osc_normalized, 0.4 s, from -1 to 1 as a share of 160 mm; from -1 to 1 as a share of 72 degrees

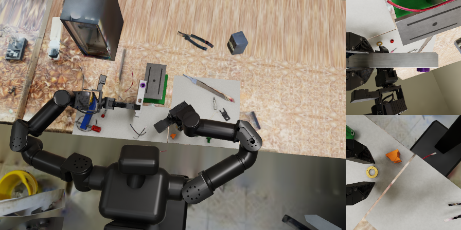R 330 -131 45, 1 0 -100, 76 65 1, 37. L 358 76 188, 8 -93 -36, -31 -37 87, 26. Camera -20 -146 1445, 28 3 -96, 13 -99 0

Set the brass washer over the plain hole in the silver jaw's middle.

[-0.001, 0.001, -0.052, 0.000, 0.000, 0.000, 0.31, 0.000, 0.000, 0.000, 0.000, 0.000, 0.000, 1.00]
